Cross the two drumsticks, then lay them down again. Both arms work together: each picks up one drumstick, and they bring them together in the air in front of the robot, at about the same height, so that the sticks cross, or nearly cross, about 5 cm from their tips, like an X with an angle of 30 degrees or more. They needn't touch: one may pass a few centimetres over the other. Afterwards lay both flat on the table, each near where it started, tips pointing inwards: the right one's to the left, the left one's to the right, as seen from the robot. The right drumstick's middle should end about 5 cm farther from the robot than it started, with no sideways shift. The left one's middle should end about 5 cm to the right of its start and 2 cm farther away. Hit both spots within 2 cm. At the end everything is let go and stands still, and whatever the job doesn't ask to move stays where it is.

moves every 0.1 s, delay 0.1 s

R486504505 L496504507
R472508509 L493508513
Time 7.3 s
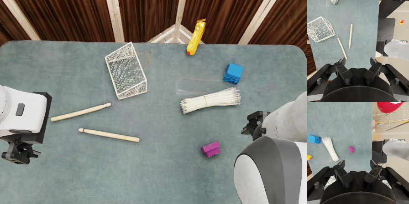C568 R555638274497600500491499400085e549555156 L431637284503600502496502400085e423555164

R470508510 L492509514
R460513513 L489514518499499500500
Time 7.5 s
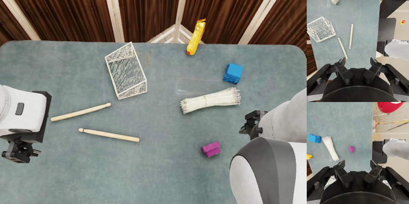C568 R553638274498600500491500400085e548555156 L431637285503600503496503400085e423555165

R456517515 L486517522498498501500
R451520518 L484519525498498501500
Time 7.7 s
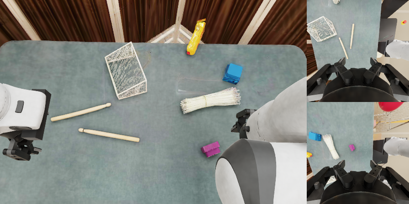C568 R548639276499600501492501400085e548555157 L430638287504600504497504400085e423554166

R449522519499503501500 L483520527498497502500
R449523519498503501500 L482521527497497502500
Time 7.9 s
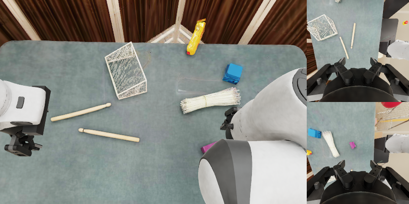C568 R542641278499600501492501400085e548554159 L429641290504600504499504400085e423553170

R449522519498503501500 L481522527497496502500
R462516515498502502500 L484517521498497502500
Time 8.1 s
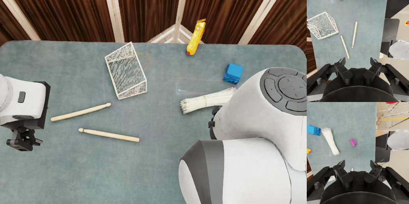C568 R535644280500600501491501400085e548552163 L427643293504600503500503400085e423551174

R462517516498503502500 L484518521498496502500
R461518516499503502500 L484519521498496502500
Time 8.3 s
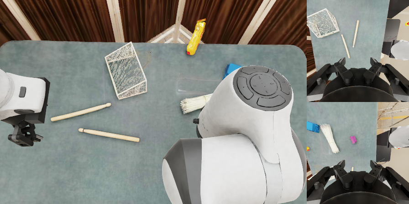C568 R530647281500600501490501400085e548551167 L426646296504600503502503400085e424550178

R455521517499503502500 L483521523498495503500
R462518513499502502500 L486518518498495503500
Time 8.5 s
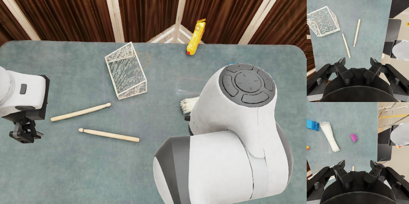C568 R525648283500600501489501401085e547550170 L425648298504600503504503400085e424549182

R461521513498502502500 L486521519498495503500
R460523514498503502500 L486523520498494502500
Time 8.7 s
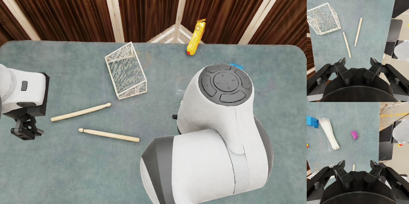C568 R521650285501600501489502401085e547549173 L423649300504600503505502400085e424549184

R455526516498504502500 L484526523498493502500
R463521513498503502500 L486521518498495502500
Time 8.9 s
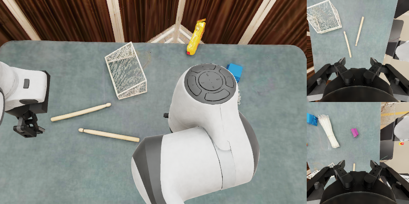C568 R516653286501600502488502401085e546548178 L422652303503600503508502400085e424548189

R462524513498503502500 L485524519498494502500
R462526514498503502500 L486527520498494503500
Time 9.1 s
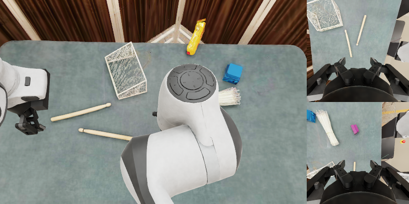C568 R511656288501600501487501401085e545548182 L421655305503600502510502401085e424547193

R458530515499503502500 L485531521498493503500
R466525511499502501500 L487525517498495502500
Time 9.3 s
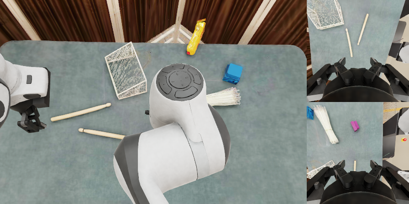C568 R506659290500600501486501401085e544547187 L420658307503600502513502401085e424547197

R466528511 L487529517498495502500
R467531513499502500500 L486531518498494502500
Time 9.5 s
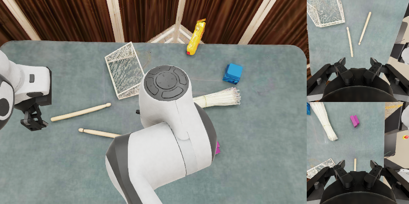C568 R501663291499600501485501401085e543547191 L419662309503600502515501401085e424547201

R465534515 L486535519498493502500
R473528512 L488529515498494502500
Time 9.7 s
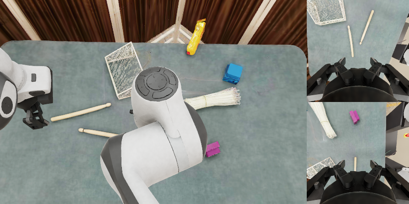C568 R497666292499600501484501401085e542548196 L417665311502600502518501402085e424547205

R472532512499502499500 L488532516498494502500
R472536513 L489536516499494502500
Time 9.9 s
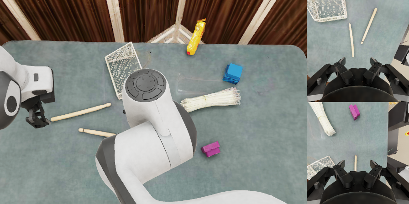C568 R494669293499600501484501401085e541548200 L417669312502600501520501402085e424547209

R469540514 L488540517499494502500
R474533510 L490533513499496502500
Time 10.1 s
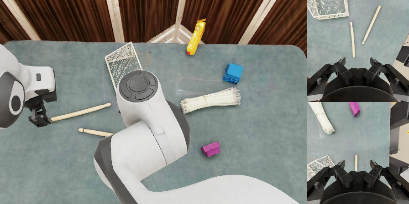C568 R490674295500600501483501401085e540549207 L415674314501600501523501403085e424548214

R475537509 L490537513498497501500
R477540510499501500500 L490540514499497501500
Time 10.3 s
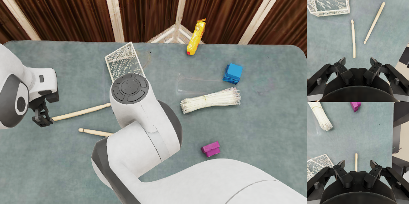C568 R487679296500600500483500401085e539550212 L415679316501600501524501403085e424549219

R476545511 L490545515499497501500
R480536508 L492537511499497501500
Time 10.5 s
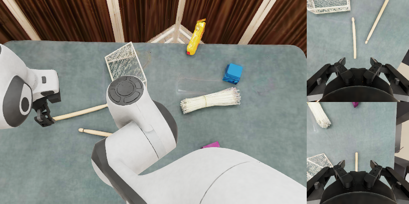C568 R484683297500600500483500402085e538552217 L414683317500600501525501403085e423550223

R481540508 L493541510
R484543509 L494544510
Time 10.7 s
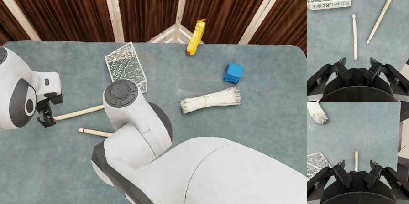C568 R481689297500600500482500402085e537554223 L413689318500600501525501403085e423552228

R486545509 L494546510
R488539508 L495540508
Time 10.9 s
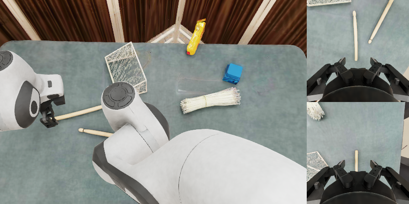C568 R480692297500600500482500402085e537556226 L413692319499600501525501403085e423553231

R490537506 L496537507
R493532506 L497532507
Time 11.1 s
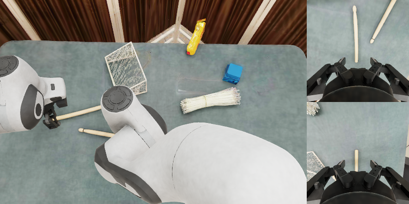C568 R479698298500600499482499402085e535559231 L412698319499600500525501403085e423555236

R494528506 L498528507
R495524506 L498524506
